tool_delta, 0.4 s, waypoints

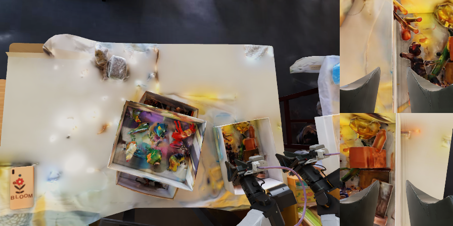R 589 731 -75, -22 62 76, 97 11 20, 39. L 374 743 -103, -16 59 79, 99 5 16, 39. Camera 863, 17 98 11, 99 -17 0

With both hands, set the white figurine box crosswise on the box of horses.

R441502541496510493499 L447498537497500496501
